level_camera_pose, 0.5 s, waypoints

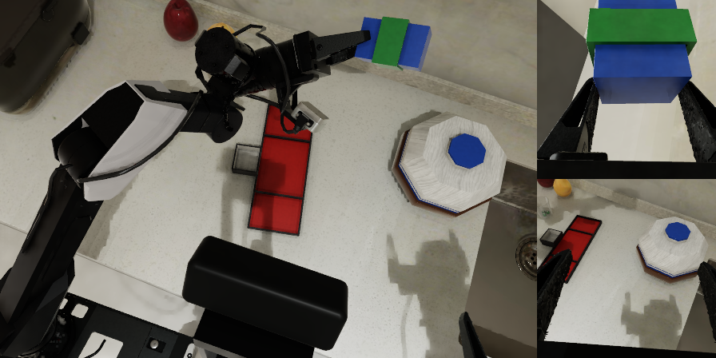R 269 444 -33, -10 26 96, 99 5 9, 96. L 127 419 306, 90 -44 3, 39 82 42, 58. Camera 781, 1 96 28, 100 -1 0
R567611242490526596599505509096 L532605327590456503539582542058

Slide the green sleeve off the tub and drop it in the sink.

R565602254476523594597507523095 L531600325587452494542570557044
